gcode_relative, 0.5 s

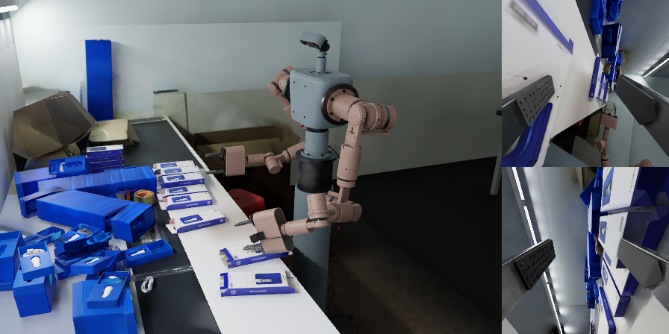R 415 -333 113, 100 -3 1, 1 0 -100, 81. L 472 360 79, 54 -74 -41, 23 -34 91, 82. Camera 944 1739 874, -32 -88 -34, -94 34 0

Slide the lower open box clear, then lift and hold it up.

T1 G91 G1 X0.0 Y0.0 Z0.0 A0.0 B0.0 C0.0 S81.7
T2 G91 G1 X-29.3 Y0.7 Z0.0 A0.6 B-0.3 C-0.4 S81.9
